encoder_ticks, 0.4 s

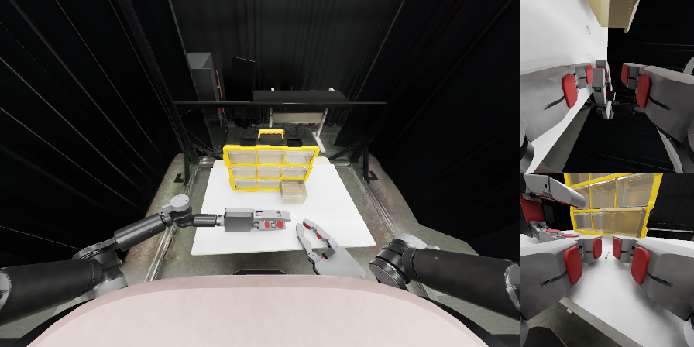R joints -67 94 56 66 4 -130 11, 345 -192 30, 87 48 -5, 48 -88 0, 26. L joints -107 -86 143 -67 -111 40 11, 342 -117 64, 5 -99 -15, 1 -15 99, 62. Torso joints 26. Base. Camera 78 -1 681, 66 -1 -75, -1 -100 0
1287,3119,2686,2797,2099,564,2170,26,827,1069,3673,1289,783,2502,2172,62,26,0,0,2048

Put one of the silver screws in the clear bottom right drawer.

1287,3119,2682,2790,2097,570,2170,25,818,1052,3659,1322,784,2532,2188,62,26,0,0,2048
